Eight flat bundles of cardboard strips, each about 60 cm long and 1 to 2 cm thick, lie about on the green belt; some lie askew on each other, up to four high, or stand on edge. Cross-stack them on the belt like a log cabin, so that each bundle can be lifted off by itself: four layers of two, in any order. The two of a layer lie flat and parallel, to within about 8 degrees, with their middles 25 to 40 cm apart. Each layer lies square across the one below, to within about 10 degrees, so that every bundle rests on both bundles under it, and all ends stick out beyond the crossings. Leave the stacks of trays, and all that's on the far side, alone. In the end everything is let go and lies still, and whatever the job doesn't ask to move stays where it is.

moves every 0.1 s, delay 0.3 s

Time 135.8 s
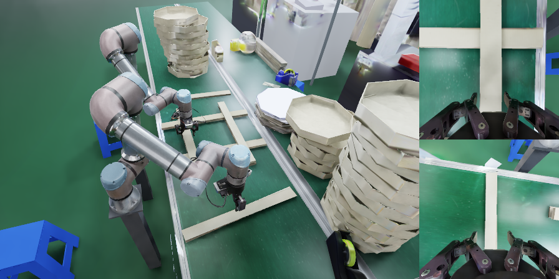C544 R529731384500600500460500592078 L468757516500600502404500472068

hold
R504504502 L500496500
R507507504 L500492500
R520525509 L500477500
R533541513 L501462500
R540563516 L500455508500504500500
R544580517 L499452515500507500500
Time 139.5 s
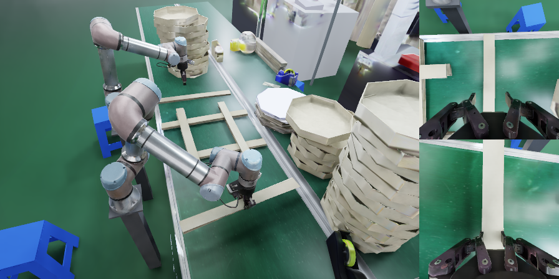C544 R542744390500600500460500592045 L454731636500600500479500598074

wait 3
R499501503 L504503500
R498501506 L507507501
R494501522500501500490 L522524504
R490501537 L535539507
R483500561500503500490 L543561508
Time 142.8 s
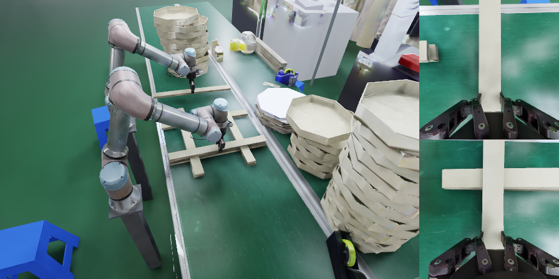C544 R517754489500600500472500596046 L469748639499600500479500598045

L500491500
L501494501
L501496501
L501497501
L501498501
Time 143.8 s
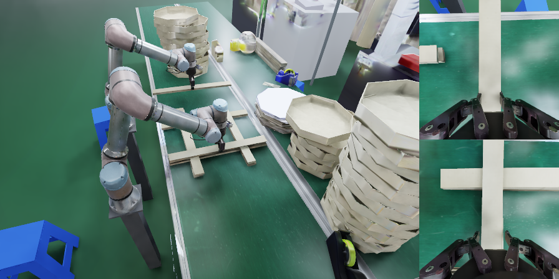C544 R516755489500600500472500596068 L469743639500600500479500598045

R500495500 L500501497
R500491500 L501501494
R500474500 L507501478
R500458500 L513501462
R499444492 L521500438500499500490
R498435483 L528500419500498500490
R495441461 L533500404
R493449442 L536500394499497500490
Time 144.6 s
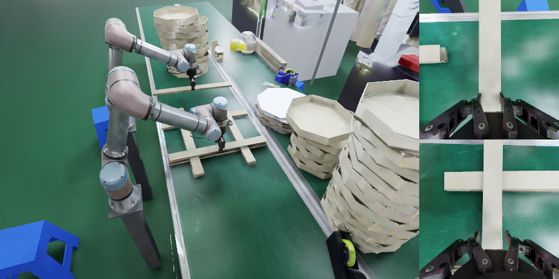C544 R516748489500600500472500596068 L471743633500600500479500598045

R490460420 L537500388499497500490
R487469404 L538500386499497500490
R485475395 L538501385500497500490
R484478391 L537501385500497500490
R485482401 L534507395500497500490
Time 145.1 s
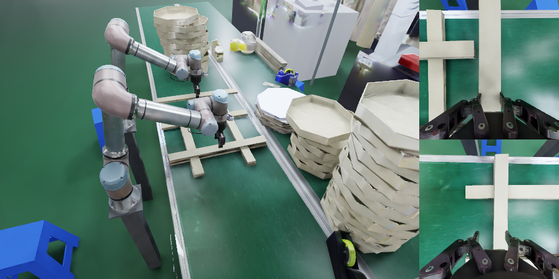C544 R515732473500600500472500596068 L482743604500600500476500597045

R486485411 L531514404
R489489434 L523524427
R492492454 L517531447
R495496472 L510530467
R497498485 L506527481
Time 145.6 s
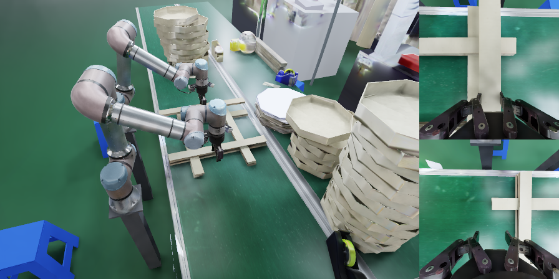C544 R511726444500600500472500596068 L492744572500600500474500596045

R498499493 L502520490
R498500497 L500514495
L499509497500499500523
L499506498500499500523
L499501499500499500523
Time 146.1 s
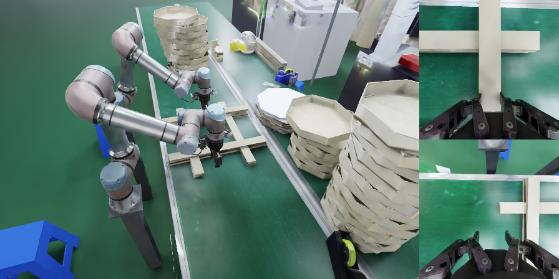C544 R510725437500600500472500596068 L495752564500600500473500596045

L499498499500500500523
L499483499500500500522
L499469499500500500505
L500448500
L500432500
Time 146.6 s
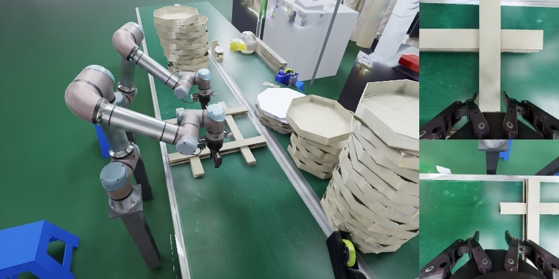C544 R509725437500600500472500596068 L494752564500600500473500596068

L500429500
L500429500
L500444500
L500459500
L499474500
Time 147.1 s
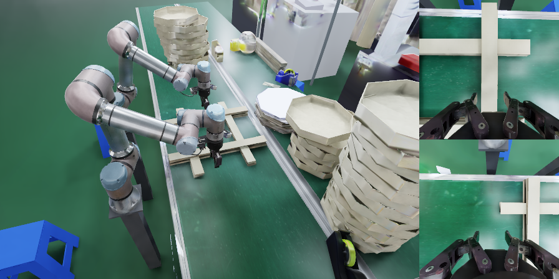C544 R509725437500600500472500596068 L495736564500600500473500596068

L499485500
L500492500
L500495500
L500497500
L500498500
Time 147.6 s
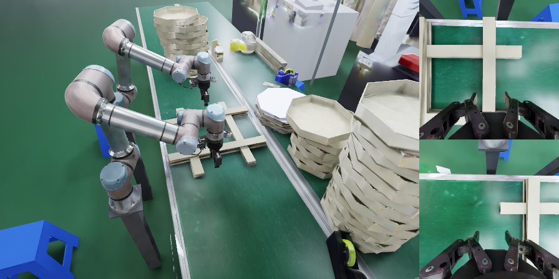C544 R509725437500600500472500596068 L494726564500600500473500596068

hold
hold
hold
hold
hold
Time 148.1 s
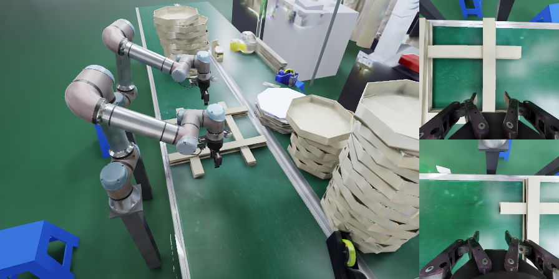C544 R509725437500600500472500596068 L495725564501600500473500596068

hold
hold
hold
hold
hold
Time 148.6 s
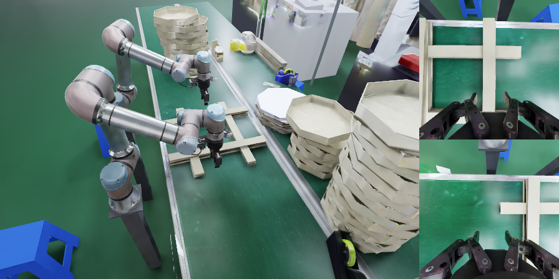C544 R509725437500600500472500596068 L495725564501600500473500596068

hold
hold
hold
hold
hold
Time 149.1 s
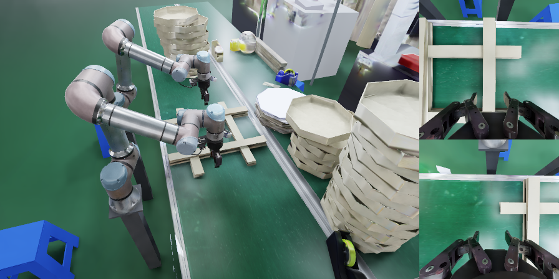C544 R509725437500600500472500596068 L495725564501600500473501596068

done
